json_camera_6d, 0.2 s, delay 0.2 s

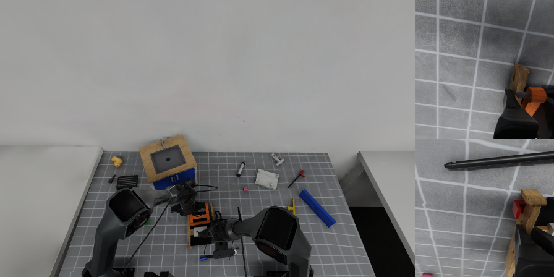R 33 387 896, -3 41 91, -99 12 -9, 8. L -78 326 949, 2 63 78, 99 -10 5, 19. Camera 965, 0 -63 -78
{"right": {"position": [0.033, 0.387, 0.896], "rotation": [0.146, 0.904, -0.402, -0.989, 0.119, -0.092], "gripper": 0.008}, "left": {"position": [-0.078, 0.326, 0.949], "rotation": [-0.106, -0.773, 0.626, 0.994, -0.096, 0.050], "gripper": 0.019}}

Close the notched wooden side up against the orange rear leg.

{"right": {"position": [0.032, 0.386, 0.897], "rotation": [0.137, 0.906, -0.400, -0.990, 0.107, -0.096], "gripper": 0.005}, "left": {"position": [-0.078, 0.329, 0.953], "rotation": [-0.106, -0.773, 0.626, 0.994, -0.096, 0.050], "gripper": 0.018}}
